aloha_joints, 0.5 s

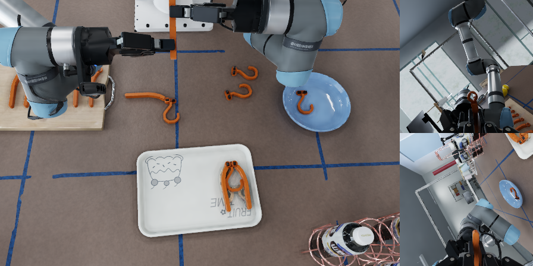R joints 36 -53 70 33 114 144, 429 -20 303, 1 100 0, -50 1 -87, 12. L joints -33 -126 -80 -207 -114 16, 374 1 340, -5 -100 1, -76 4 -65, 11. Camera 857 -12 814, -41 8 -91, 7 100 6
[-0.572, -2.197, -1.397, -3.610, -1.982, 0.286, 0.12, 0.628, -0.924, 1.220, 0.568, 1.987, 2.506, 0.14]

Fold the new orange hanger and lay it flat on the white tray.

[-0.589, -2.158, -1.423, -3.608, -1.995, 0.267, 0.00, 0.668, -1.020, 1.273, 0.572, 2.051, 2.381, 0.27]
